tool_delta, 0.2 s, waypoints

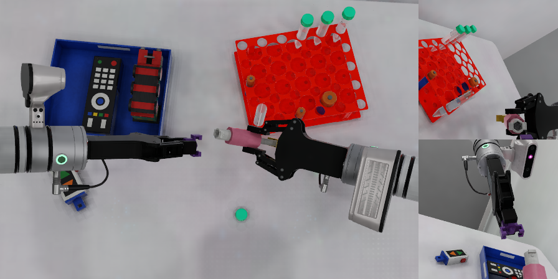R 65 754 209, -89 31 33, 21 -36 91, 24. L -35 711 189, 90 41 13, 43 -81 -40, 19. Camera 932, 0 96 27, 100 0 0

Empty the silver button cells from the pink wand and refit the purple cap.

R486496499480504540476 L490507506497495488488
